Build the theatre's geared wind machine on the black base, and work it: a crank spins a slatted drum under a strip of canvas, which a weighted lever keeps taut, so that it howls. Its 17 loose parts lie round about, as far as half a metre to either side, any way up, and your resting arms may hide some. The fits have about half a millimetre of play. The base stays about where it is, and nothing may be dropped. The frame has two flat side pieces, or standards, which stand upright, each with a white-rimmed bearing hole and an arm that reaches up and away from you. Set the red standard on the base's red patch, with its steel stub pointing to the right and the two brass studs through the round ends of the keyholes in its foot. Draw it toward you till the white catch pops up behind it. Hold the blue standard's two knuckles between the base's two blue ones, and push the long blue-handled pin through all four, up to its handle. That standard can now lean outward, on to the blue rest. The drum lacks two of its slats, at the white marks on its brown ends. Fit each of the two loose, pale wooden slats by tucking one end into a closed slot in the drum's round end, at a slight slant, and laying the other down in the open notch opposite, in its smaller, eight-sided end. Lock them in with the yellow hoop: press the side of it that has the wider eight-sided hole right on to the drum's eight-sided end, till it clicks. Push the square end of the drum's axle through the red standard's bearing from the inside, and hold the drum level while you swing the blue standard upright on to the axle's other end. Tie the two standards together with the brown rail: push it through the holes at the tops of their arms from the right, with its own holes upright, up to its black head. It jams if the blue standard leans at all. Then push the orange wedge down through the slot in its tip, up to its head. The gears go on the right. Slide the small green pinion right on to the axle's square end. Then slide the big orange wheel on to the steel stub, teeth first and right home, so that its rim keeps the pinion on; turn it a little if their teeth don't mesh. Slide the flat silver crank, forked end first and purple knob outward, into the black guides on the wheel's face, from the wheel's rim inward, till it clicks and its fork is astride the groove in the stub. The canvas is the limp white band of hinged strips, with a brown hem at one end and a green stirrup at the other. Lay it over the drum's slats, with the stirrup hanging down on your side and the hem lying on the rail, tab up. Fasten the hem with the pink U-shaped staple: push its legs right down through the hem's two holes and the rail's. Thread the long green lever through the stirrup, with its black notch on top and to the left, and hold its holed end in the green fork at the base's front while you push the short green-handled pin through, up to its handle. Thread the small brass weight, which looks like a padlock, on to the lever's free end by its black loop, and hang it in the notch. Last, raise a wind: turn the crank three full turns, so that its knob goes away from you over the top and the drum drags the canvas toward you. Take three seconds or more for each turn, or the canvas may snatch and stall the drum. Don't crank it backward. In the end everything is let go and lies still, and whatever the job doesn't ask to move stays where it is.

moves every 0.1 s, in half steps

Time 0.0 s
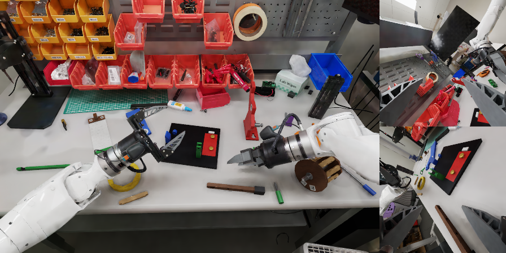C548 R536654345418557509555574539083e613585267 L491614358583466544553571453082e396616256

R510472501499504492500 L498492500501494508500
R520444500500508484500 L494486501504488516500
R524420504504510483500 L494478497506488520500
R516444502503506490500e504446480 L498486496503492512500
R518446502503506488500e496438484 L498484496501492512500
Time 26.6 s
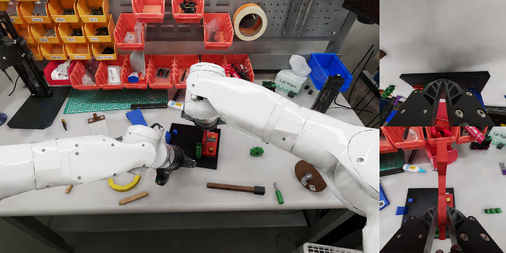C548 R516641376509586550598500482012e570574290 L496666359530583546409511540000e411574283

R495506492 L495516488
R495506492 L495516488
R495506492 L495516488
R495506494 L495516488
R495506494 L495516488
R495506492 L495516488
R498502496 L495516488
R500498500500500500490 L495516488
R498498498 L495516488
R495500494 L495516488
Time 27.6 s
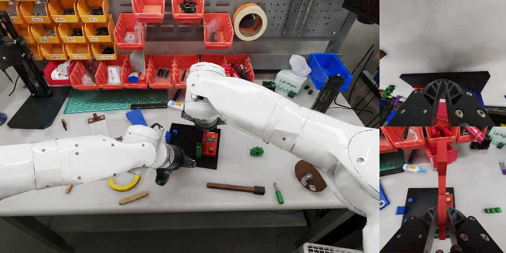C548 R515641375509586550598500482012e570574290 L496666359530583546409511540000e411574283

R495500492 L495516488
R495502492 L495516488
R495502492 L495516488
R500500500 L495516488
L495516488
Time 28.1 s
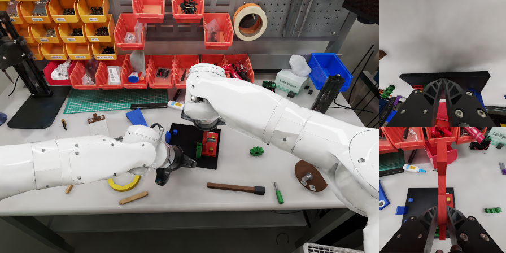C548 R516641375509586550598500482012e571574290 L496666359530583546409511540000e411574283

L495516488
L495516488
L495516488
R498500498 L495516488
R498498496 L495516488
R495500494 L495516488
R495500494 L495516488
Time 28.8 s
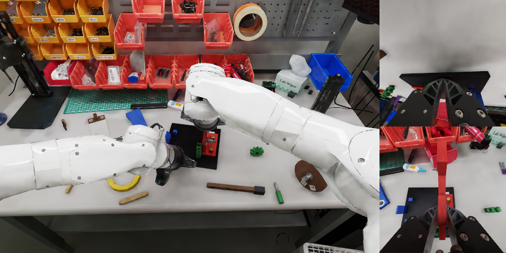C548 R515641375509586550598500482012e571574290 L496666359530583546409511540000e411574283

R495500494 L495516488
R495502494 L495516488
R495502494 L495516488
R495502494 L495516488
R493502495 L495516488
R493502495 L495516488
R495502494 L495516488
R495502494 L495516488
R493502495 L495516488
R493502495 L495516488
R498500496500500500490 L495500492
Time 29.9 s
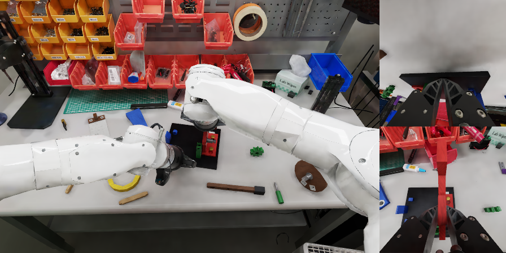C548 R515641375509586550598500482012e571574290 L496666359530584546409511540000e411574283

R500500498 L495486494500500500500
R500500500500500500514 L491462487
R500500500500500500510 L488450481
R500500500500500500507 L492458483
L497482490
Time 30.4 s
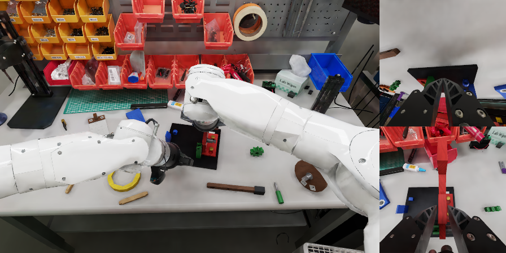C548 R515641374509586550598500482022e571574290 L493658356530584546409511540000e408572279

L500496496
R499488494
R497476486
R497478492
R500478496
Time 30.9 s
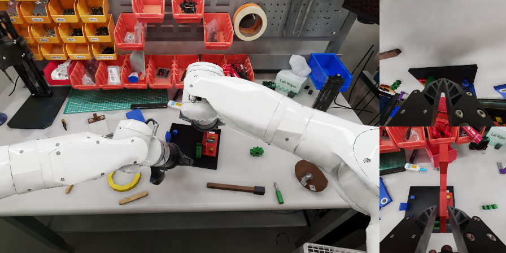C548 R515639372509586550598500482022e571573290 L493658355530584546409511540000e407572279

R501478492
R499476492
R499480494
R499482494
R499482494
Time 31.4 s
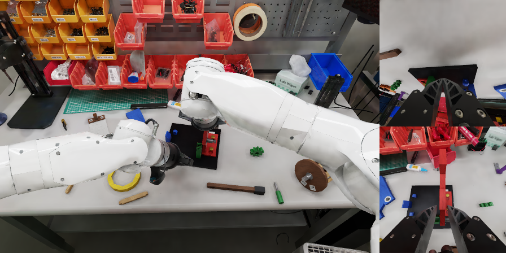C548 R514635370509586550598500482022e572571289 L493658355530584546409511540000e407572278

R500480496
R500484496
R500490498
R500494500
R502494502
